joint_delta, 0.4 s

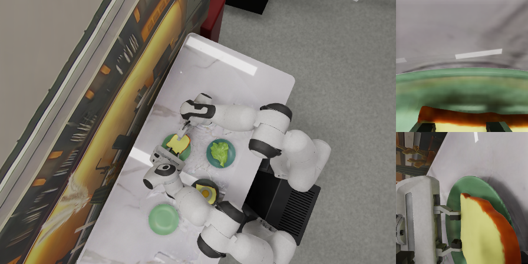R joints -9 41 5 -109 76 121 -7, 610 -127 74, 16 85 -50, -13 -48 -87, 76. L joints -11 51 -2 -93 -60 127 -1, 622 -24 28, -12 -70 -71, 98 -19 2, 39. Camera 483 -63 1361, 4 -9 -99, -92 -40 0

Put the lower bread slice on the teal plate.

R489498507497508489477455 L499499500499500501499501
